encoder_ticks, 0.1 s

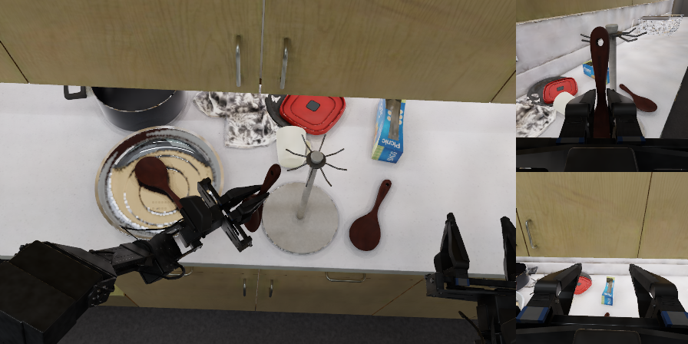R joints -1 -57 67 0 -16 -2, 290 -299 467, 100 -3 8, -4 -100 2, 65. L joints -24 26 36 -148 63 172, 424 -4 242, 61 -79 -7, -79 -61 -8, 13. Camera 59 4 1021, 47 0 -88, 4 -100 2
2034,1400,2815,2048,1868,2028,65,1770,2339,2462,362,2763,4001,13

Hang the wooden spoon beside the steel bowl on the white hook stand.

2034,1400,2815,2048,1868,2028,65,1756,2352,2443,352,2755,4004,0
